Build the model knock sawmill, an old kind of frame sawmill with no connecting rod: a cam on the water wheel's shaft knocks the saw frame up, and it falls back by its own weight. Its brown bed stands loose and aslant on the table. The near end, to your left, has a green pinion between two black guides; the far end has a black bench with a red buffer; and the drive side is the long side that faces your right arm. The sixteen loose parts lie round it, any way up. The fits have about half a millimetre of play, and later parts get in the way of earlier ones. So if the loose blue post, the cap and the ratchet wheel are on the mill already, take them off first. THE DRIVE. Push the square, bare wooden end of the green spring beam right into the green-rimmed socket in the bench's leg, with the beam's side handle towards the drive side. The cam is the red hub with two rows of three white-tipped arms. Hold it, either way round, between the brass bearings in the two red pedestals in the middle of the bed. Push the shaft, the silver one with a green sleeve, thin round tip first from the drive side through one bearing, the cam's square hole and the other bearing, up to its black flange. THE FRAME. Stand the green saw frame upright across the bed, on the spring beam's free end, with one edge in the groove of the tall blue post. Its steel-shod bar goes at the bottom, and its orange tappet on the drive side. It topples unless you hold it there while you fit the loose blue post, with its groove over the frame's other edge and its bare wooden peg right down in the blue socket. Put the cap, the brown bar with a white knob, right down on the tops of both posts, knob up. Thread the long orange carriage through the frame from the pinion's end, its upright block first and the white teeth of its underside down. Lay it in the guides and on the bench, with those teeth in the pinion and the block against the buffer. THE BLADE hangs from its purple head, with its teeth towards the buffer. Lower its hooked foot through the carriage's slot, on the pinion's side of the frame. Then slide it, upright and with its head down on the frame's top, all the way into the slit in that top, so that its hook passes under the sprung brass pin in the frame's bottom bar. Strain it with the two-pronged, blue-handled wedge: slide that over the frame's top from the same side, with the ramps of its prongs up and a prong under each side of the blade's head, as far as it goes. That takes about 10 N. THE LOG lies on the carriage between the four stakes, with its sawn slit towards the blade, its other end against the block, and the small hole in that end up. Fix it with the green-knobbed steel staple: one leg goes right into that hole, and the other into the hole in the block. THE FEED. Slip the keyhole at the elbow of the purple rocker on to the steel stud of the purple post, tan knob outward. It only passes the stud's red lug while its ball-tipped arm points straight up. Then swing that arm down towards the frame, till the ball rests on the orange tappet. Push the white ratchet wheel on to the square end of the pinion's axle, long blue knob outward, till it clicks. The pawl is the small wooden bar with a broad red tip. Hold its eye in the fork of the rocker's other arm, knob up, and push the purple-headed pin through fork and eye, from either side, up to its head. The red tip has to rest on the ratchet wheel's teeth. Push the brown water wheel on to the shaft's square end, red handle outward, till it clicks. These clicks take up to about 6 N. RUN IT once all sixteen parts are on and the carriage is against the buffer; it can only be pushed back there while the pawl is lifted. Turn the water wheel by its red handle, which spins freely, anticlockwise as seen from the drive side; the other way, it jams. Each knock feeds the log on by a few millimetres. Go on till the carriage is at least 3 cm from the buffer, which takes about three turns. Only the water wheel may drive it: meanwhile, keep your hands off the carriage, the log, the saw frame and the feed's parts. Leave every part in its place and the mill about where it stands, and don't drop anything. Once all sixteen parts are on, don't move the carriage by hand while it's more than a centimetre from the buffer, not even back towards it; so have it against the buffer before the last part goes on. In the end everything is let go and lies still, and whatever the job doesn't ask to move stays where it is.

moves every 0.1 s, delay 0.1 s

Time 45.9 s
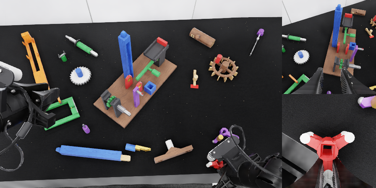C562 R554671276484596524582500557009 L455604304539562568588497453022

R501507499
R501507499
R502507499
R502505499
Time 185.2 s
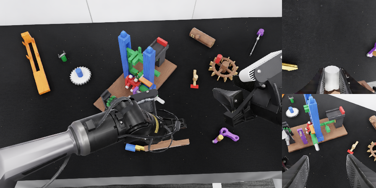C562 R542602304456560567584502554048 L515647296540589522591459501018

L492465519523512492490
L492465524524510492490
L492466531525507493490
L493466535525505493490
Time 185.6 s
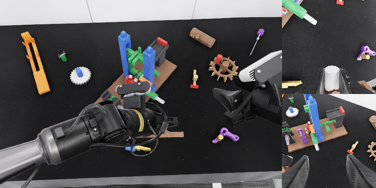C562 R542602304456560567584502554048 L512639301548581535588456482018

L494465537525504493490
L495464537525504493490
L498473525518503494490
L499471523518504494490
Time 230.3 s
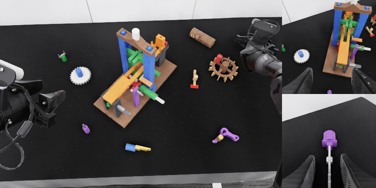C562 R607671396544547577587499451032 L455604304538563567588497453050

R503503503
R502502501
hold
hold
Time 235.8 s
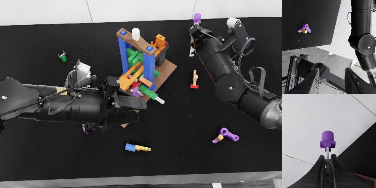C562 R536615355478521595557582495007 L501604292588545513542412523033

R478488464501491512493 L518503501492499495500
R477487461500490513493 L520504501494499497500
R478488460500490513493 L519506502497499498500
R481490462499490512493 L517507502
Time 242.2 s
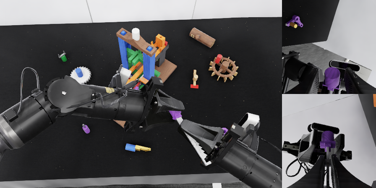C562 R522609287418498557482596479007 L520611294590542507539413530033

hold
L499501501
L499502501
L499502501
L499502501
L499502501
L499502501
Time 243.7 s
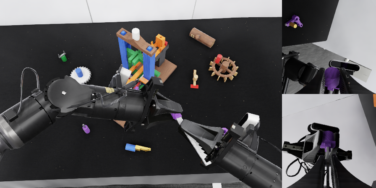C562 R522609287418498557482596479007 L520611294590542507539413529017

L500501500500500501483
hold
R500500500500500500515 L500499499
R500500500500500500515 L500498498500501500490
R503500498500500500511 L500498498
R505500496 L500497498
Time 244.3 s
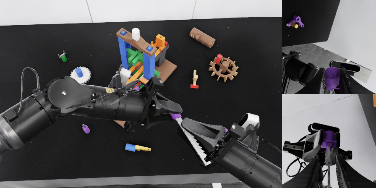C562 R523609287418497557482596479021 L519611294590543507539413530017

R506501495 L501497498
R506504495 L501497498
R505505496 L500497498
R504505496 L500497498
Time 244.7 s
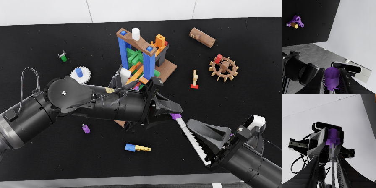C562 R525608286418496558481596480021 L519612294590543507539413530017

R503505496 L500497498
R502505496 L501497498
R502505497 L501497499
R502505497 L500498499
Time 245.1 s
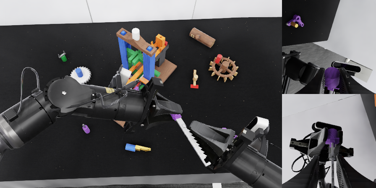C562 R526608285418496558481596480021 L519611294590543507539413529017

R502505497
R502505497
R502505497498500498500
R502505497498500497500
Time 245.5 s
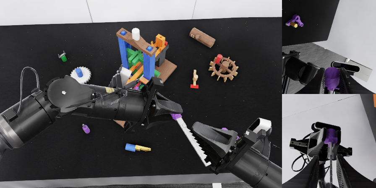C562 R528608285419496558481596480021 L519611294590543506539413529017

R501505496499499497500
R501503496
R501502497
R502502498
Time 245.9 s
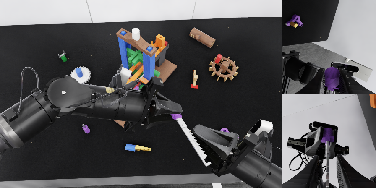C562 R528609283418498557483596479021 L520611294590543506539413529017

R503502498
R503502498
R503503498
R503503499498501499500
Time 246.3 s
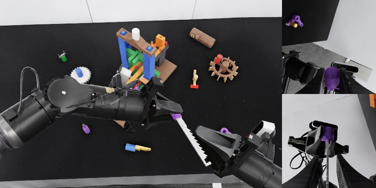C562 R529609283418497557483596479021 L520611294590543506539413529017

R503503499
R503502499
R503501499
R502500499
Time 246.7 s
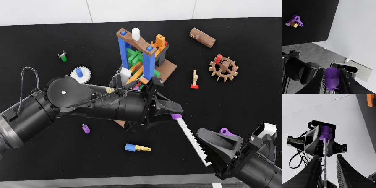C562 R530610282418499557483596478021 L520611294590543506539413529017

R502499499
R502500499
R502500500
R502500500
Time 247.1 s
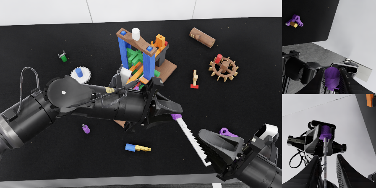C562 R530610282418499557483596478021 L519611294590543506539413529017

R503497502500501500500
R504495504500502501500
R503492506501503501500
R502489505501503502500
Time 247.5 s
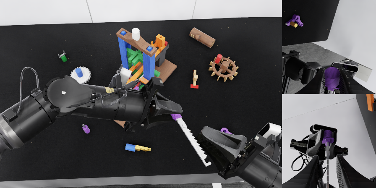C562 R532610283420499560482596479021 L519611294590543506539413529018

R500487503502501502500
R498487503502501502500
R497487502503501502500
R495488501503499501500
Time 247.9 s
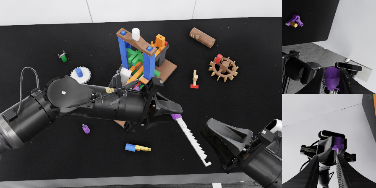C562 R534605286424494564478596482021 L519611294590543506539413529018

R495488501504499500500
R493487499504498499500
R491488497504497498500
R491488498504498498500
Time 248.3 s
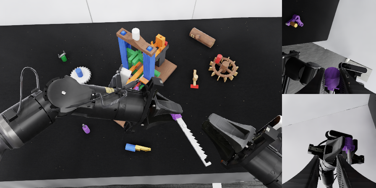C562 R533601286424491564477596486021 L519611294590543506539413529018

R492490498505498497500
R492490498506498496500
R492491497506497496500
R491492496506497496500
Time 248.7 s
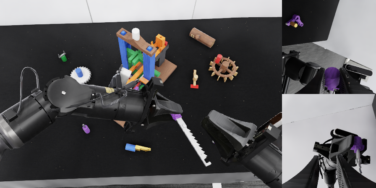C562 R533598287424488564478597492021 L519611294590543506539413529018

R491493495505496496500
R491493496504496496500
R491493496505496496500
R490494495504496496500
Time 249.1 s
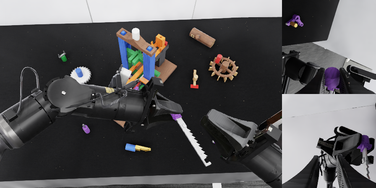C562 R531595286422487562482598498021 L519611294590543506539413529018

R490495495504496496500
R492494496504497496500
R492495496505497495500
R492495496505497495500
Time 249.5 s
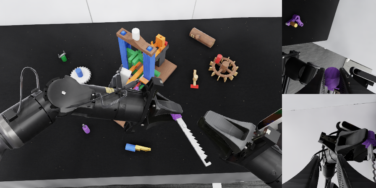C562 R530593284420486559484599501021 L519611294590543506539413529018

R491496496505497495500
R491496496505497495500
R492496497505497495500
R492496497505497495500
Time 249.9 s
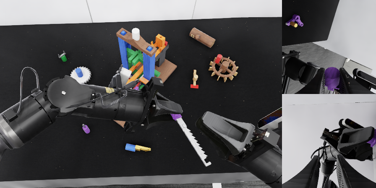C562 R528592283419486557487599507021 L519611294590543506539413529018

R492496497504497495500
R492497496503497495500
R493499497502498496500
R494500498501499497500
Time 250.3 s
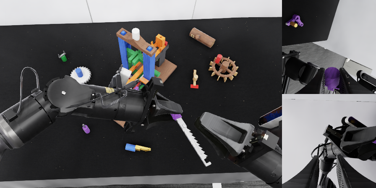C562 R527590283418486555491599512021 L519611294590543506539413529018

R495501499
R497500500
R498499501
R498499502
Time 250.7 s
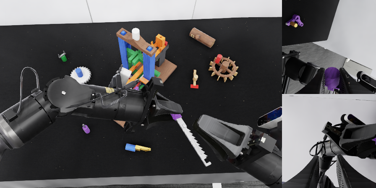C562 R526591282417487554492599512021 L519611294590543506539413529018

R498499501
hold
hold
hold
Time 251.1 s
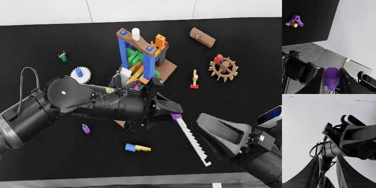C562 R526590282417487554492599512021 L519611294590543506539413529018

R499499499501499499500
R498498499503499498500
R496497497504498497500
R495498496504497496500
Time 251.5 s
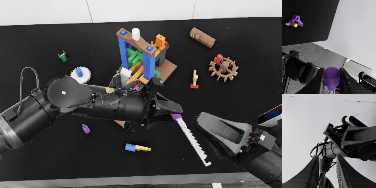C562 R526590282417487554493599514021 L519611294590543506539413529018

R495498496504497495500
R495499496505497495500
R494499496506497494500
R494498497507498492500
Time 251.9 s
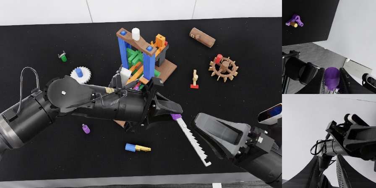C562 R524588281415488552497598519021 L519611294590543506539413529018

R493498498509498490500
R493499498510498488500
R492501499512498485500
R493503501513498482500
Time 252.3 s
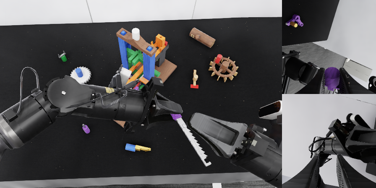C562 R522587281414491550507595529021 L519611294590543506539413529018

R494505503514499479500
R495506505514499478500
R497507507513500477500
R499508508512500477500
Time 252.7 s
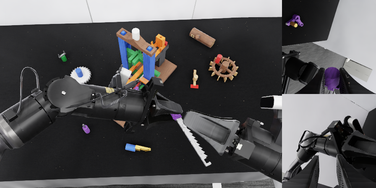C562 R520587283413502548527585545021 L519611294590543506539413529018

R502509510511500477500
R504510511511501477500
R507511512510501477500
R509511513510501477500
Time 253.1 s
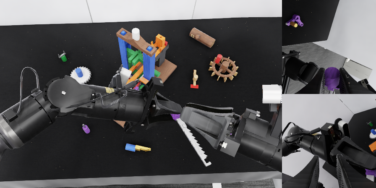C562 R521589286415516551546569556021 L519611294590543506539413529018

R512512515509502476500
R514513516509502476500
R519515517508503475500
R521515518507504475500
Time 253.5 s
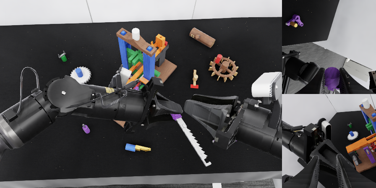C562 R524592292422530555562549561021 L519611294590543506539413529018

R524516518505505475500
R527516518504506475500
R531516518503506476500
R533516517502506476500
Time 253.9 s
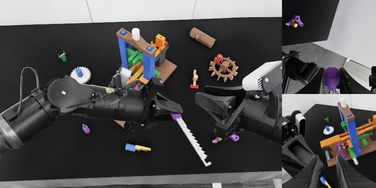C562 R531596298436546562576525560021 L519611294590543506539413529018

R531514514501506479500 L500502505504499500490
R528512511500506481500 L499503510508498500490
R524510509500505485500 L498505517512496501490
R521508507500505488500 L497506523515494502490
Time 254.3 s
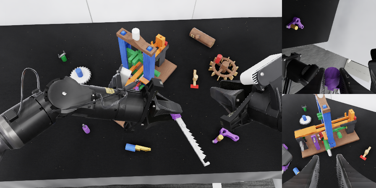C562 R539599302450556566583508556021 L519612295590543509540411524018

R514505504500503493500 L495507528519493503490
R509503502499502496500 L494508530522493504490
R505502501 L492508531524493505490
R503502500 L491507532524493506490
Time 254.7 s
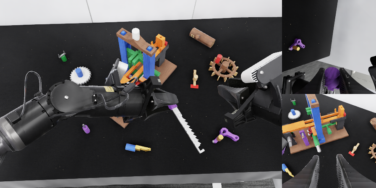C562 R542600304455559567584502554021 L517615304587543524542410508018

R502502499 L489505531524493507490
R502502499 L488504530524493507490
R502501500 L487503529524493508490
L487502529524493508490
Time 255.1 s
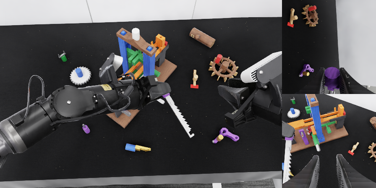C562 R542601303455559567584502554021 L514617312581542540550414490018

L486500527524493509490
L486499527524493509490
L485497525523494510490
L485496524524494510490
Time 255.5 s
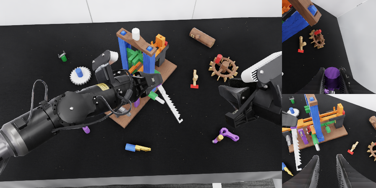C562 R542601304456559567584502554021 L509618320574539555559424473018

L484496523523494511490
L483495523523493511490
L482494521523493512490
L481493521523493512490
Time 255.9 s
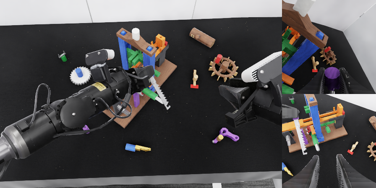C562 R542601304456559567584502554021 L504618327566534567570441460018

L481492519521492512490
L481490517520492512490
L482489515519493512490
L483488513517494510490
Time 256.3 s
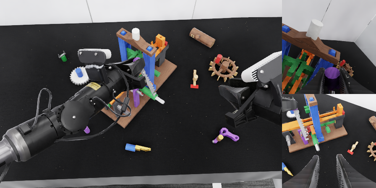C562 R542601304456559567584502554021 L498617332557527578580461455018

L484485510517494510490
L484483509517495510490
L484482508516495510490
L485482507515494509490
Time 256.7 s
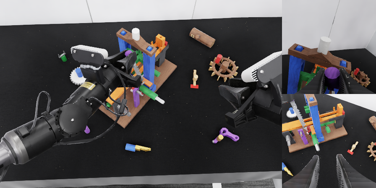C562 R542601304456559567584502554021 L494613334551521584586478454018

L485485507514494509490
L486489507512494508490
L490499507509495506490
L494505507507496504490
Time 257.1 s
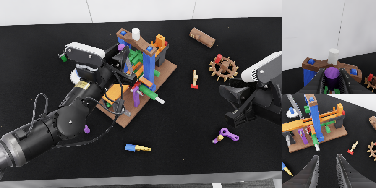C562 R542601304456559567584502554021 L489610336544515588590492456018

L497508506505497503490
L499508505503498502490
L500509505
L501508504
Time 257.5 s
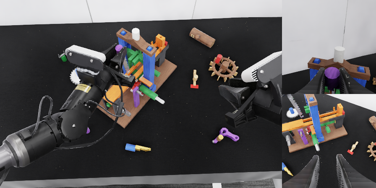C562 R542601304456559567584502554021 L489612337543513590590496458018

L501509505
L501509505
L501509505
L500506504
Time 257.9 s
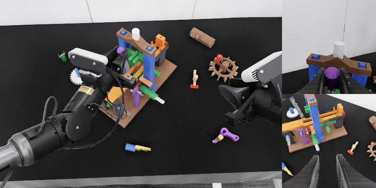C562 R542601304456559567584502554021 L489615337543513589590496457018

L499503504
L499501504
L499501504
L499501504
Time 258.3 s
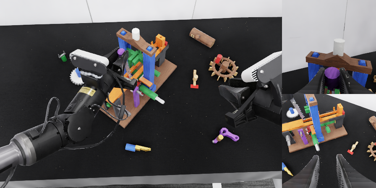C562 R542601304456559567584502554021 L489616337543513589590496457018

L499501504
L499500503
hold
hold
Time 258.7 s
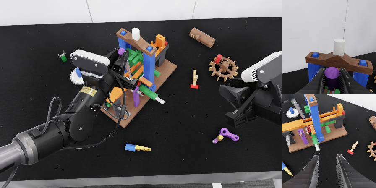C562 R542601304456559567584502554021 L490616338542513590591497458018

hold
hold
L500503500
L501505500
L501508500
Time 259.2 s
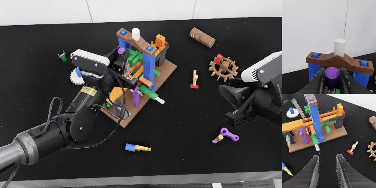C562 R542601304456559567584502554021 L490616338542512590591497458018

L501509500
L501509500
L501509500
L501509500
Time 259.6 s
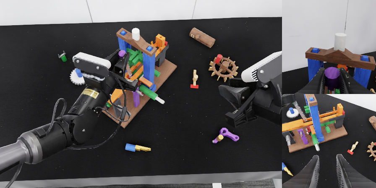C562 R542601304456559567584502554021 L490619338542512590591497458018

L501509500
L501509500
L501509500
L501509500
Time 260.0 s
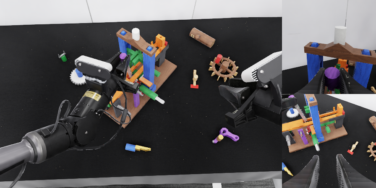C562 R542601304456559567584502554021 L490622338542513590591497458018

L501509500500500501490
L502509501499500502490
L502509502498500502490
L502508502496500504490
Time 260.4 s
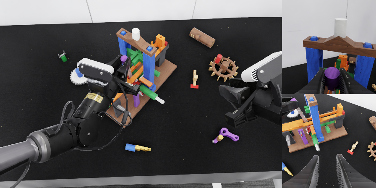C562 R542601304456559567584502554021 L491625339542514590591498458018

L503507503495500505490
L505506505493500506490
L506505506492500506490
L505504505493500506490
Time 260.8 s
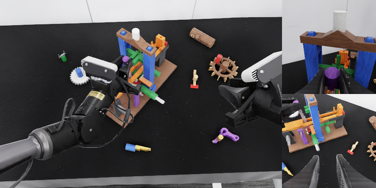C562 R542601304456559567584502554021 L492627340540521589591500459018

L504503504494500505490
L503502502496501503490
L503501500497501501490
L503501499
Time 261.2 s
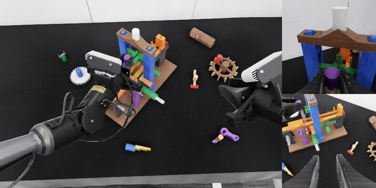C562 R542601304456559567584502554021 L492628341539526588591502459018

L503500499
L503500499
L502500499
hold
